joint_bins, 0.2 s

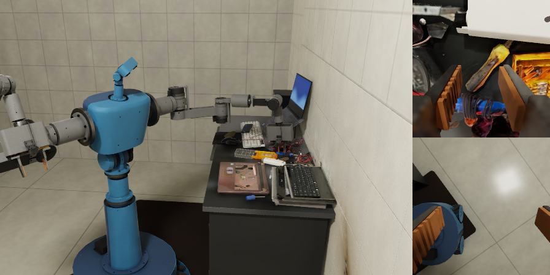R joints -102 0 112 -71 131 29, 263 -492 321, 38 -1 -93, -2 -100 0, 68. L joints -15 37 -35 -85 85 92, 500 741 76, 12 10 -99, -95 -27 -14, 27. Base. Head 36 52. Camera 1410 -945 834, -62 71 -34, 76 66 0

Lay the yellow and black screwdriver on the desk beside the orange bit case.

128 128 128 128 128 128 255 129 124 122 130 125 145 101 128 128 128 128 128
